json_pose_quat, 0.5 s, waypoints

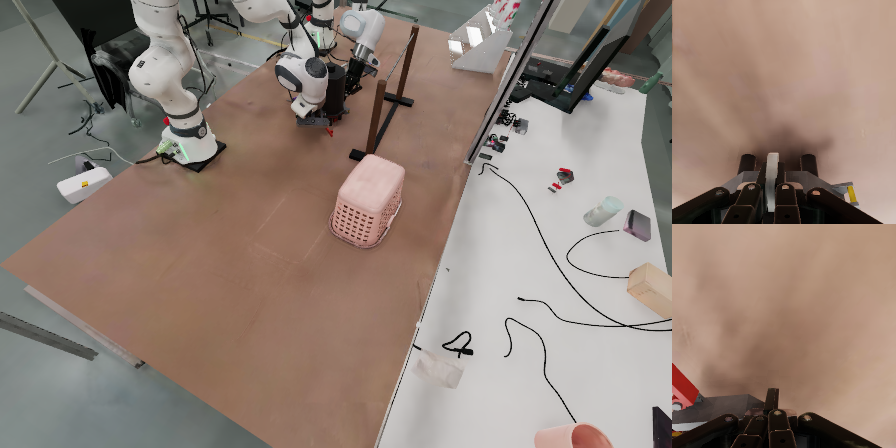R 319 -194 55, -25 33 -91, -85 -53 4, 0. L 360 40 61, -15 -51 -85, 96 -27 0, 8. Camera 861 -1149 871, -22 54 -81, 89 44 6
{"right": {"position": [0.319, -0.194, 0.055], "rotation": [0.083, -0.852, 0.478, 0.195], "gripper": 0.000}, "left": {"position": [0.360, 0.040, 0.061], "rotation": [0.165, 0.766, 0.581, -0.220], "gripper": 0.008}}

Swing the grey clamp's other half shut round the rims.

{"right": {"position": [0.362, -0.158, 0.054], "rotation": [0.080, -0.853, 0.478, 0.196]}, "left": {"position": [0.360, 0.039, 0.061], "gripper": 0.000}}
